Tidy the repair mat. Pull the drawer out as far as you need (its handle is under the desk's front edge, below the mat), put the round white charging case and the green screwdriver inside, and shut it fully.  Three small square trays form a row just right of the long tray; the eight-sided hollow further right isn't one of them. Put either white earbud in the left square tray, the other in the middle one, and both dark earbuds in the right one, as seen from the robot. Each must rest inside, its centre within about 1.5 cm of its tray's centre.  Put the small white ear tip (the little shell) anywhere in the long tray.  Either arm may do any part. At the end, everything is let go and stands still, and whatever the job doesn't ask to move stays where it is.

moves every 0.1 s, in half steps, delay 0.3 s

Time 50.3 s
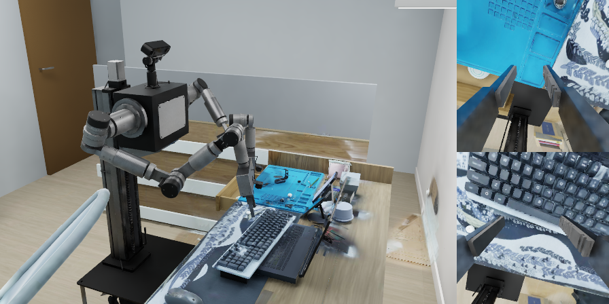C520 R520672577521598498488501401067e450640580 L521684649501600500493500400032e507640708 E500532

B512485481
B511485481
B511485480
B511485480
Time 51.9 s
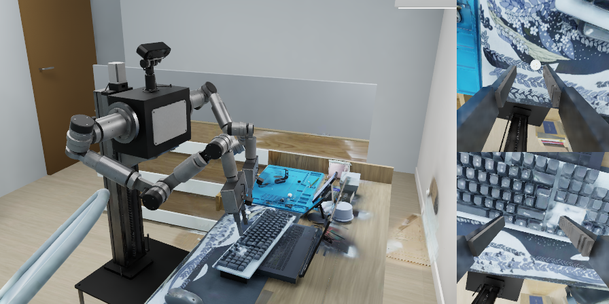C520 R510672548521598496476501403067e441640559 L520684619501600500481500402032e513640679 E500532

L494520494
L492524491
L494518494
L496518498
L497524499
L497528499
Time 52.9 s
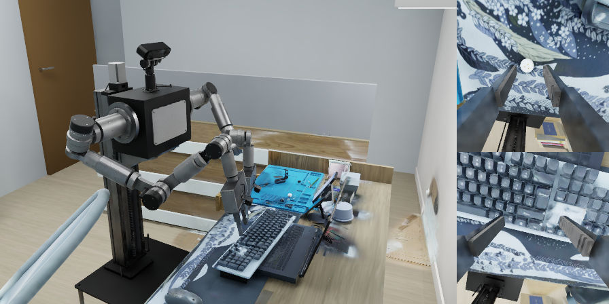C520 R510672548521598496476501403067e441640559 L518693617501600499480500402032e511643680 E500532

L500502500500502500495
L500500500500500500489
L500500500498500501489
L500500500498500501489
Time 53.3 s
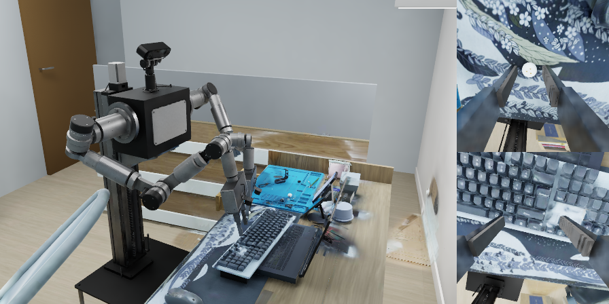C520 R510672548521598496476501403067e441640559 L518695617501600500480500402029e509645680 E500532

L499500498500500500489
L499500498500500500491
L500500500500500500492
L500500500500500500495
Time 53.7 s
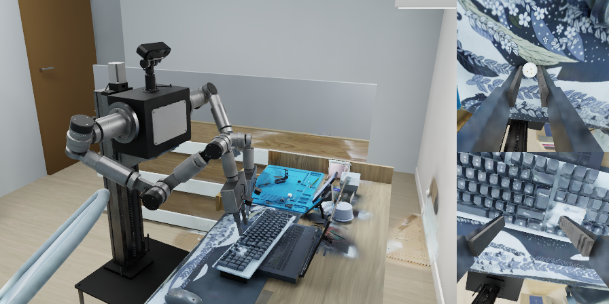C520 R510672548521598496476501403067e441640559 L518694617501600499479499402016e509645680 E500532

L499498498500500500495
L500486500500500500505
L500476500
L500472500
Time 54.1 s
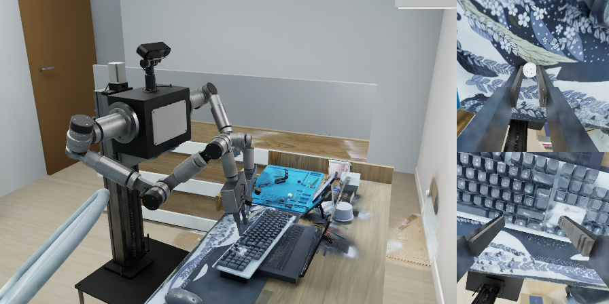C520 R510672548521598496476501403067e441640559 L518694617501600499479500402016e509645680 E500532

L500476500
L500476500
L500474500
L502472499
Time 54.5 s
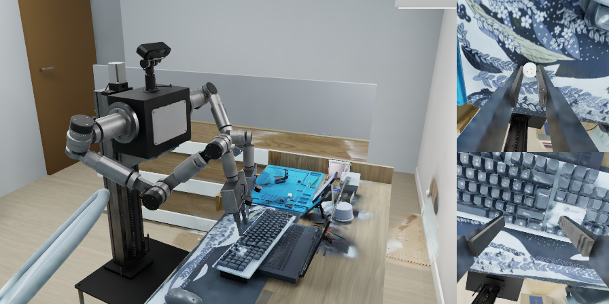C520 R510672548521598496476501403067e441640559 L518691617501600500479500402016e510643679 E500532

L502470499
L499470498e493490488
L499472498e493492488
L500472500
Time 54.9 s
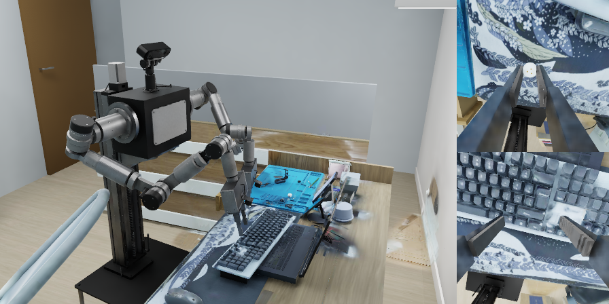C520 R510672548521598496476501403067e441640559 L518685617501600500479500402016e510641677 E500532

L500470500
L500470500
L500482500
L500494500
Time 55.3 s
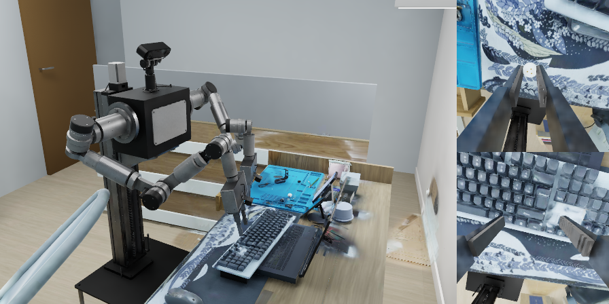C520 R510672548521598496476501403067e441640559 L518679617501600500479500402016e510639675 E500532

hold
hold
hold
L516508507e509500508
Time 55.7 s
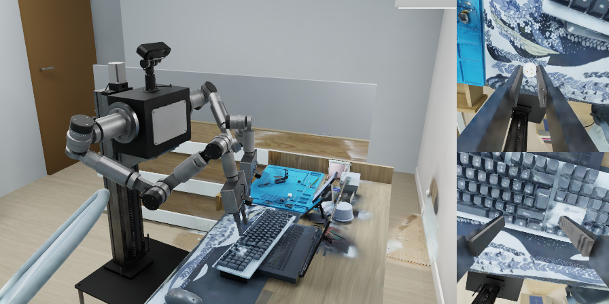C520 R510672548521598496476501403067e441640559 L518677617501600500479500402016e512637675 E500532

L560526528504502500500e533500529
L615544559508504502500e561494555
L659548588508502502500e583486579
L689542615506500503500e592476599
L701528636501498502500e589466610
L695510646496494500500e579460616
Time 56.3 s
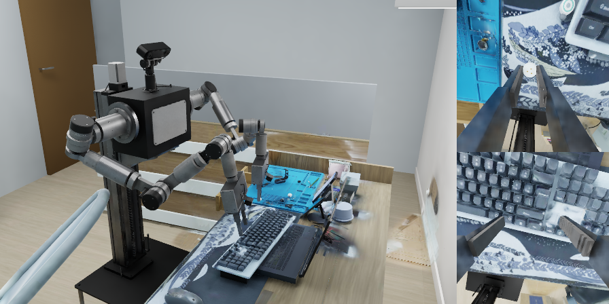C520 R510672548521598496476501403067e441640559 L538684627499600504476503403016e521635685 E500532

L673496643494492497500e562456607
L632484618493494495500e543462586
L578486575495496496500e523476552
L530494531e509490520
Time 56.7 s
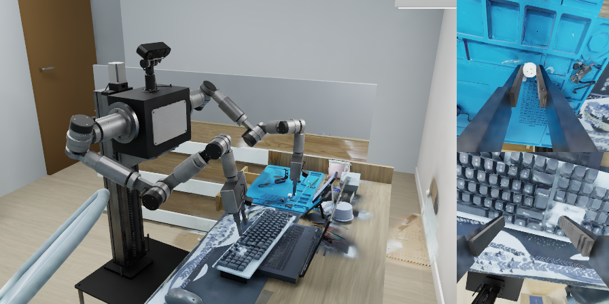C520 R510672548521598496476501403067e441640559 L579688657499600502478502402016e536629705 E500532

L506498506
hold
hold
hold
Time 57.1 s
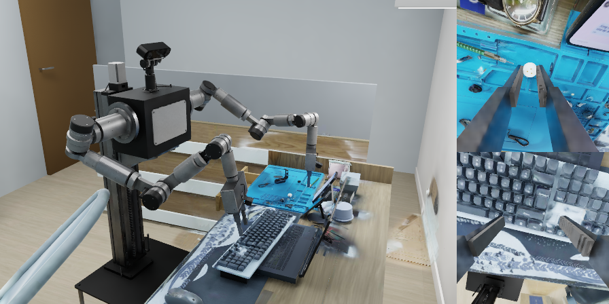C520 R510672548521598496476501403067e441640559 L589686667500600500481501402016e541626714 E500532

L501512497
L504524495
L502518496
L501518497
L503522498
L503522498
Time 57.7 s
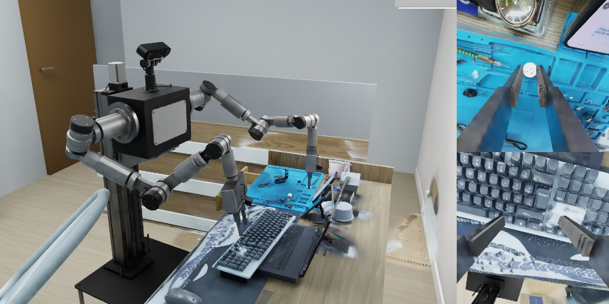C520 R510672548521598496476501403067e441640559 L589689666500600499480499402016e540626714 E500532

L501514497
L500510500
L500510500
L500506500500500500514
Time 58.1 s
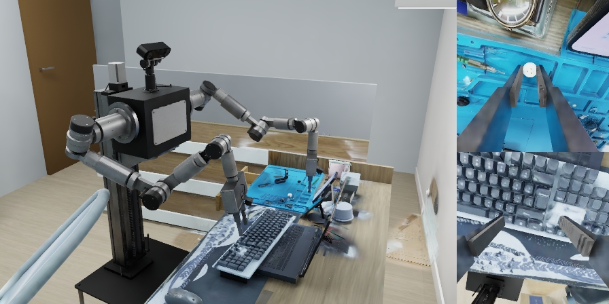C520 R510672548521598496476501403067e441640559 L590693665500600499480499402016e540627713 E500532

L500502500500500500508
hold
hold
hold
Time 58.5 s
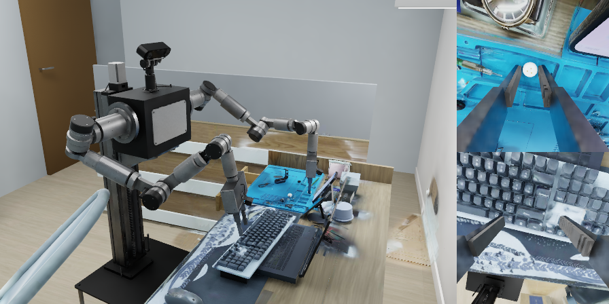C520 R510672548521598496476501403067e441640559 L590694665500600499480499402026e540628713 E500532

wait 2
L500486500
L500474500
L500472500
L500482500
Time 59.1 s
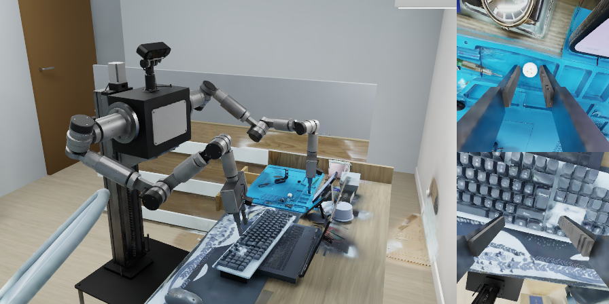C520 R510672548521598496476501403067e441640559 L590694665500600500480500402024e540627713 E500532

L500480500
L500474500
L502474499
L500486500
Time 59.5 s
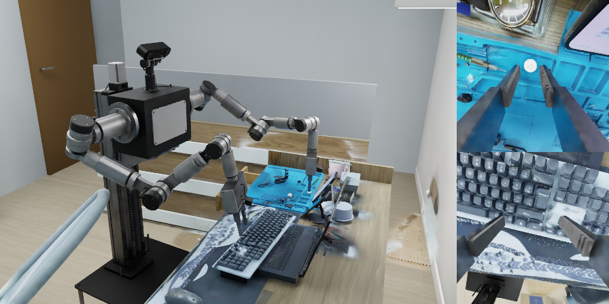C520 R510672548521598496476501403067e441640559 L589690665500600500479500402024e540626713 E500532

L500496500
hold
hold
L500498507e501500506
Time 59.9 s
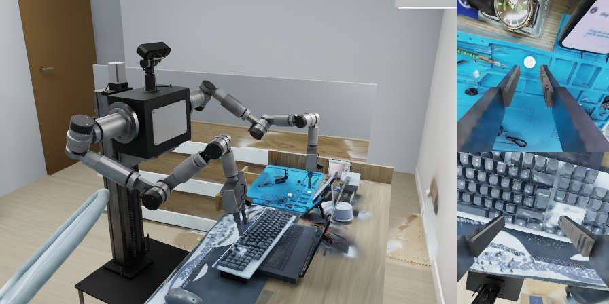C520 R510672548521598496476501403067e441640559 L589686665500600500479500402024e541625713 E500532

L494500526498504501500e502510527
L490500550498508504500e499520551
L485498573498510504500e499526570
L480494585498512501500e495528584
L476490590502514499500e490524587
